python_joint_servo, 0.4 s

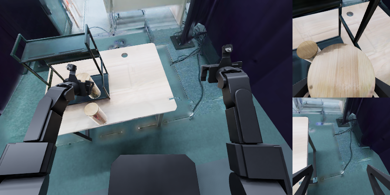R joints -6 9 -1 -97 0 0 48, 601 -272 268, 83 -11 -55, -3 -99 15, 99. L joints 7 -24 0 78 24 -16 -36, 594 335 179, 75 -15 -64, -18 -98 2, 65. Torso joints 57. Base. Camera 218 25 715, 47 2 -88, -1 -100 -2
right.servo_j([-0.113, 0.150, -0.016, -1.701, 0.005, -0.001, 0.834])
right.gripper.move(0.099)
left.servo_j([0.121, -0.421, 0.006, 1.357, 0.420, -0.275, -0.631])
left.gripper.move(0.065)
torso.move(0.057)
base.move(0.000, 0.000, 0.000)

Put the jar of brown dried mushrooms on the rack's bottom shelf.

left.servo_j([0.174, -0.421, -0.030, 1.226, 0.393, -0.321, -0.529])
left.gripper.move(0.024)
